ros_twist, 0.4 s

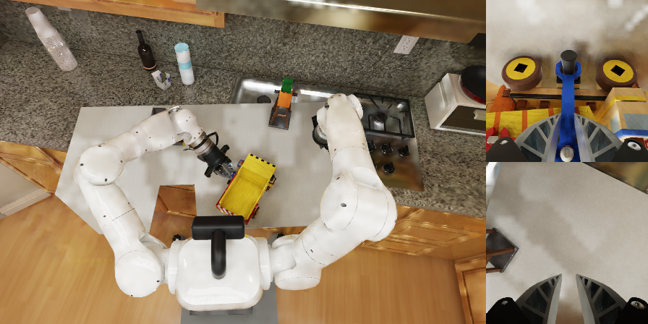R 438 -350 225, 32 -11 -94, -89 -39 -25, 17. L 355 -31 118, -35 -60 -72, 87 -49 -2, 13. Camera -117 -39 1085, 48 -3 -88, -3 -100 2

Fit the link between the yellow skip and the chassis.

right_twist: {linear: {x: 0.000, y: 0.000, z: 0.000}, angular: {x: 0.00, y: 0.00, z: 0.00}}
right_gripper: {position: 0.017}
left_twist: {linear: {x: 0.000, y: -0.003, z: 0.000}, angular: {x: 0.00, y: 0.00, z: 0.00}}
left_gripper: {position: 0.000}
